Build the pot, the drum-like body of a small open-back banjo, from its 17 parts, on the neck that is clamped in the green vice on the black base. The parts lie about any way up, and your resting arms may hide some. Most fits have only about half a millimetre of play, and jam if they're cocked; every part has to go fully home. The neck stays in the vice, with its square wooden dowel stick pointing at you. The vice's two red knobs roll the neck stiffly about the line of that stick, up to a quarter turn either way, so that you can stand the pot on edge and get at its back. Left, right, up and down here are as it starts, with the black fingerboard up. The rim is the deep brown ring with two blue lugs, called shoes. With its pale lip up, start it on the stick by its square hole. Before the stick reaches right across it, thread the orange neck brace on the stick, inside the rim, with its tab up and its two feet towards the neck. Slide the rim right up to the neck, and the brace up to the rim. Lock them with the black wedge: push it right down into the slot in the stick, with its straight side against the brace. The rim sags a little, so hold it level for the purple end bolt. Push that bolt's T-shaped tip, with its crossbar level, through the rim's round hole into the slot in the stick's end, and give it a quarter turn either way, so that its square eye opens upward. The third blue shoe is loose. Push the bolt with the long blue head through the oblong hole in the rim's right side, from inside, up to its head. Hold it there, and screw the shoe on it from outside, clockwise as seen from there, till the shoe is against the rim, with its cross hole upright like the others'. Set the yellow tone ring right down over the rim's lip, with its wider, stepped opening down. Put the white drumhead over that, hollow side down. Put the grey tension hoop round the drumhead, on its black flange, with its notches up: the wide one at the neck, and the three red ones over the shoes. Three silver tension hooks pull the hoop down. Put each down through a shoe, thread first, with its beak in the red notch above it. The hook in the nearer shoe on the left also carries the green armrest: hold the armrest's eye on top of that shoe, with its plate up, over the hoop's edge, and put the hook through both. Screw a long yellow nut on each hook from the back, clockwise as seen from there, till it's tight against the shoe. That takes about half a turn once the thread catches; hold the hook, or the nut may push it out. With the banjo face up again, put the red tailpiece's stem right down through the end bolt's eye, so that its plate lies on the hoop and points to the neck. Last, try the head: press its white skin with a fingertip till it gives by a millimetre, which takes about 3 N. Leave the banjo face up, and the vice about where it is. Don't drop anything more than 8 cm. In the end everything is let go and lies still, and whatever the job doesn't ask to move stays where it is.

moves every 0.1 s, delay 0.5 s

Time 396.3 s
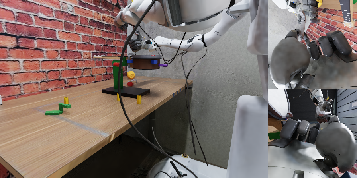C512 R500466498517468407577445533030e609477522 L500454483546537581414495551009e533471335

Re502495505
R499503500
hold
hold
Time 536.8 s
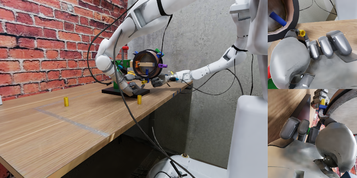C512 R524534490448503414575453453000e665497503 L513536470593484533520598492017e515465387

L500501500499500501490
hold
L500500501501500503490
L500500501503500505490
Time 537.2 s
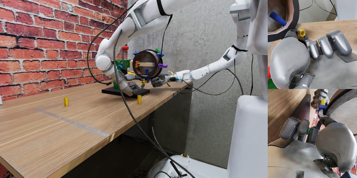C512 R524534490449503414575453453000e665497503 L513536470593484533520598492017e515464387

L501500500504500507490
L501500499505500508490
L501500499506500509490
L501500499507500510490
L501500499508500512490
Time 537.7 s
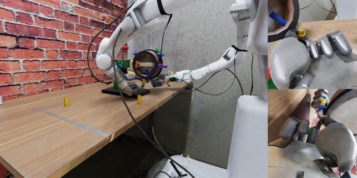C512 R524534490448503414575453453000e665497503 L513536470594487533517598493017e514464385

L502500499508500513490
L502501499508500513490
L502501499508500513490
L502501499509500513490
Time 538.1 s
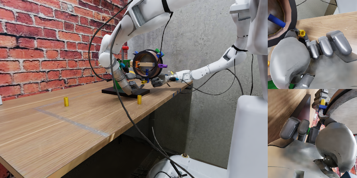C512 R524534490448503414575453453000e665497503 L513536470595497532503600501017e514465374

L502501499509500512490
L502501499508500512490
L502501499508500513490
L502501499508500513490
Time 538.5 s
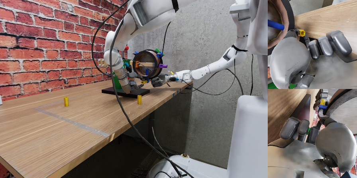C512 R524534490449503414575453453000e665497503 L513536470594510533486598511017e516466364

L502501499508499513490
L502501499508499513490
L502501499508500513490
L502501499508500513490
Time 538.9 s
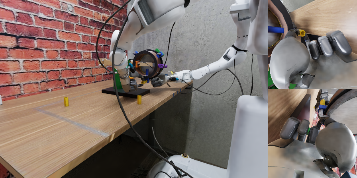C512 R524534490449503414575453453000e665497503 L513536470591523535468592522017e519466354

L502502499508500513490
L502502499508500513490
L502502498508500513490
L502502498508500512490
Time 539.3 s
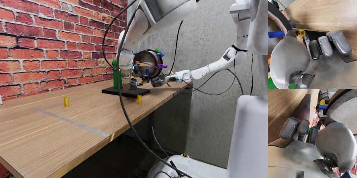C512 R524534490449503414575453453000e665497503 L514536470585536539451581532017e523466346

L502502498508499512490
L502502498508499513490
L502502498508500513490
L502502498508500512490
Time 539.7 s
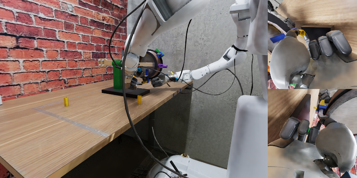C512 R524534490449503414575453453000e665497503 L514536470577546544437566541017e526466340

L502503499508499512490
L502503499508499512490
L502503498507500513490
L502504498507500513490
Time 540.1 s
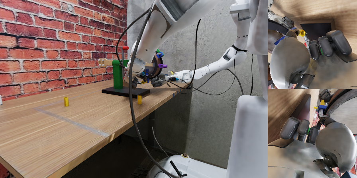C512 R524534490449503414575453453000e665497503 L514536470567555551426548547017e530467336

L502505499508500512490
L502505499508499512490
L502505499508499512490
L503505499507500512490
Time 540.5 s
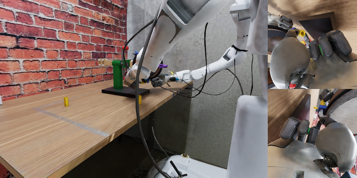C512 R524534490449503414575453453000e665497503 L514536470556560558418527551017e533469334

L503505498507500512490
L503505498506500510490
L503506498505500509490
L503505498504500507490
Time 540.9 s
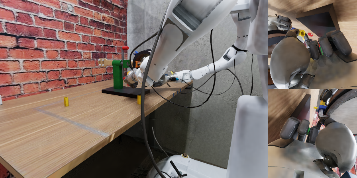C512 R524534490449503414575453453000e665497503 L514536470544562565415505552017e535473334

L503506498503500504490
L503506499
L503506500
L503505500
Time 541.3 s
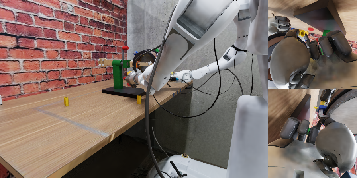C512 R524534490449503414575453453000e665497503 L514536470533561572416485551017e537476335

L503505499
L503505499
L503505499
L503505499
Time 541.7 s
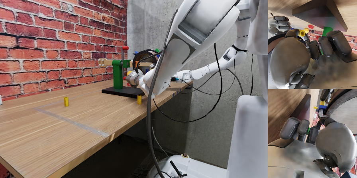C512 R524534490449503414575453453000e665497503 L514536470529560575416478550017e538478336

L503505499
L503505499
L503505499
L503504499498500500514
L503504498498500500509
L502504497499500500512
L501503496500500500506
L498503492499500500508
L496503489499500500505
L495503489495500492509
L495502491491501485507
